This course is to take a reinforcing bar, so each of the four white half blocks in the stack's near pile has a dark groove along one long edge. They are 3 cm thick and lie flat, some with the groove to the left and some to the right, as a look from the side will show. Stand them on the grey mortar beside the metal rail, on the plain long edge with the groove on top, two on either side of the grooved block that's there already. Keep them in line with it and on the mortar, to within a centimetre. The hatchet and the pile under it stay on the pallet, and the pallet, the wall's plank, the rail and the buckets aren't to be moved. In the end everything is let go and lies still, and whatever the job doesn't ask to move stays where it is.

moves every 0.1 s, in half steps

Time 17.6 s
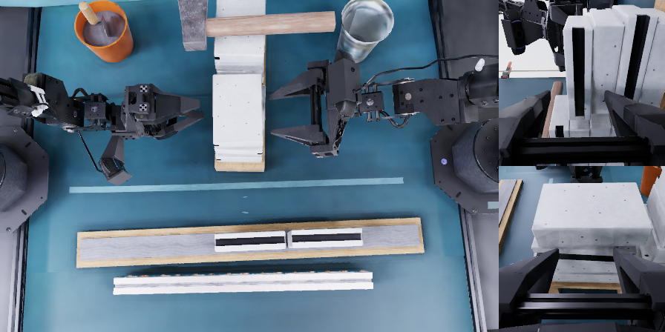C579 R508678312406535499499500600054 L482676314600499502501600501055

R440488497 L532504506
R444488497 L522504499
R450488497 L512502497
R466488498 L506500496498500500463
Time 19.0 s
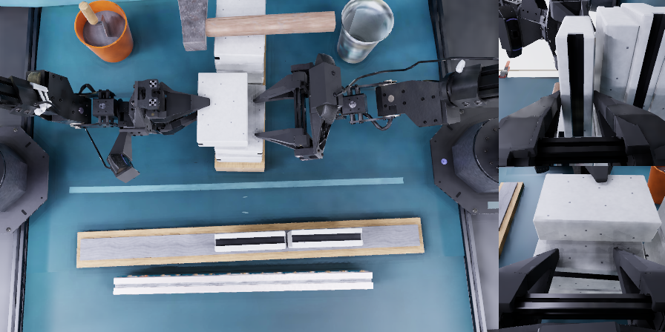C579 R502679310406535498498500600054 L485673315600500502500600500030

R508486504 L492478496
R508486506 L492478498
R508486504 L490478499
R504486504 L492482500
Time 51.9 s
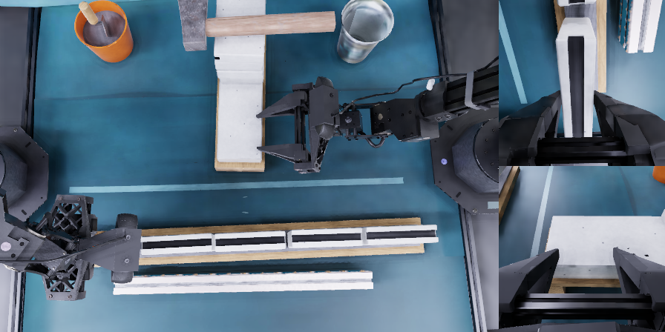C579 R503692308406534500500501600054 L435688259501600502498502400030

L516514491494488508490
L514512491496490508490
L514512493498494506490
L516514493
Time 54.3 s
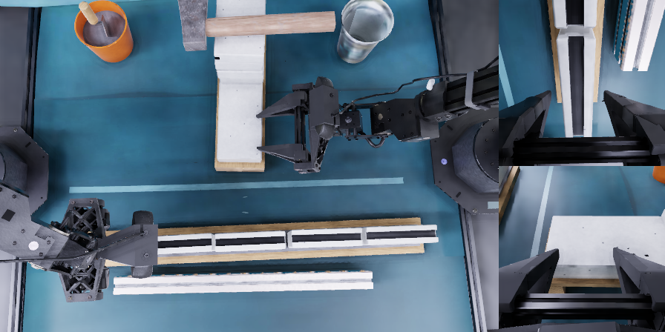C579 R503692308406534500500501600054 L438691257498600499504499400053

L498486500
L500472500
L504460498
L501430510
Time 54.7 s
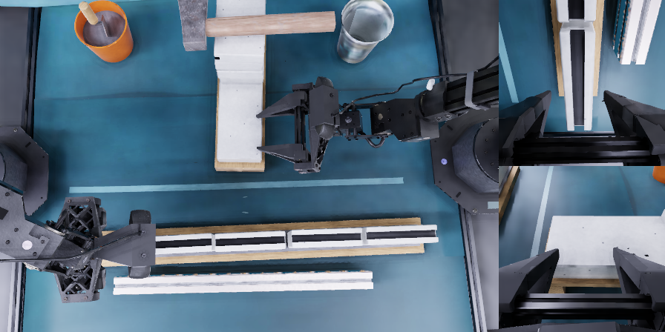C579 R503692308406534500500501600054 L438686258497600500504500400053

L501402522
L502398546
L501406562
L501434556
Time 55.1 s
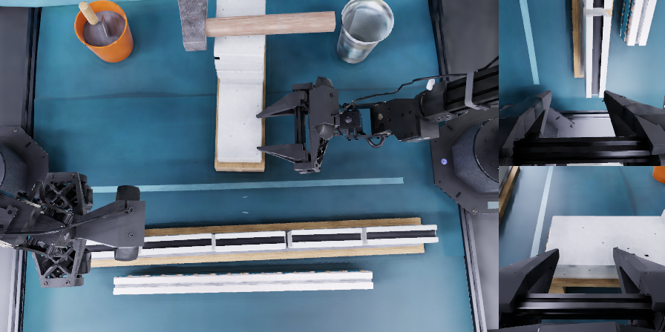C579 R503692308406534500500501600054 L438670265497600499504499400053

L500452538
L501476518
L502488508
L504496504
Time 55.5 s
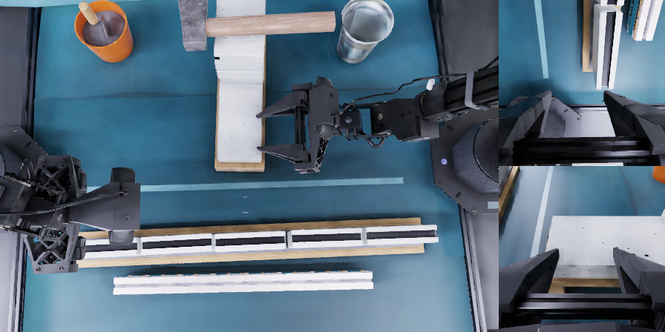C579 R503692308406534500500501600054 L437666268497600499504499400053

L506496502
L504496502
L502496502
hold
hold
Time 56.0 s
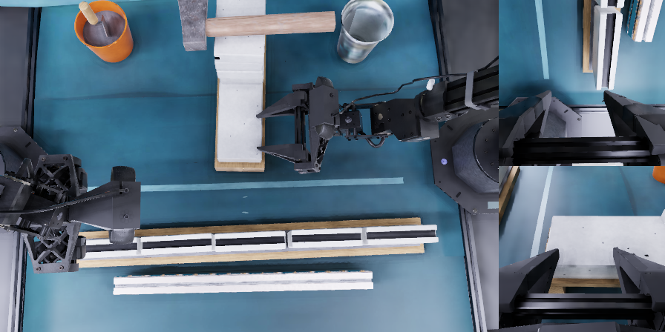C579 R503692308406534500500501600054 L438666268497600499504499400053

hold
hold
hold
hold
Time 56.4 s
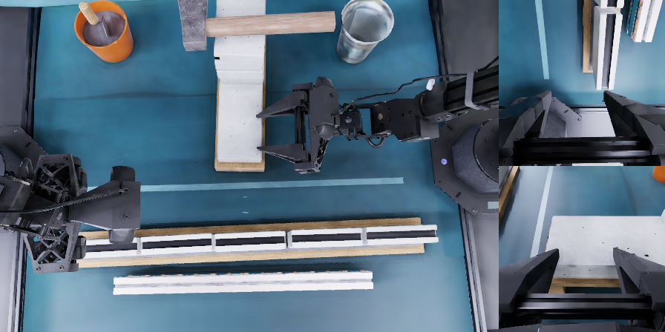C579 R503692308406534500500501600054 L438666268498600499504499400053

hold
hold
hold
hold
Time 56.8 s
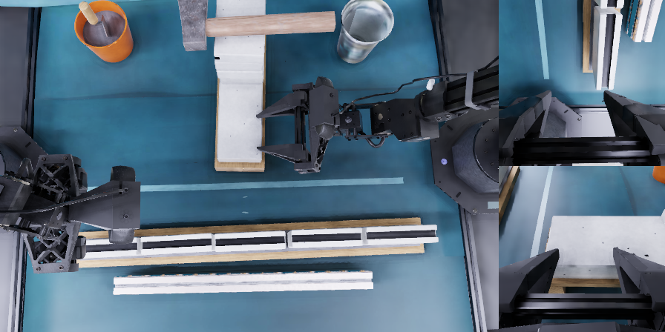C579 R503692308406534500500501600054 L438666268498600499504499400053

hold
hold
hold
hold
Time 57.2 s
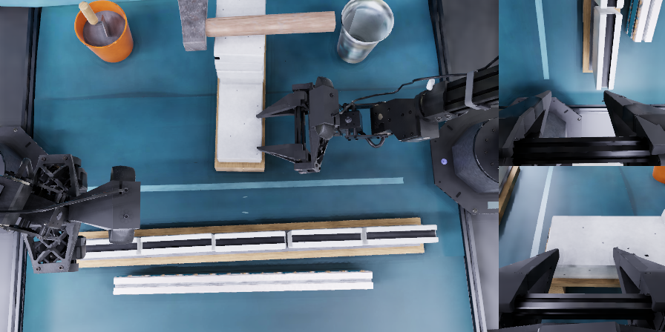C579 R503692308406534500500501600054 L438666268498600499504499400053

done
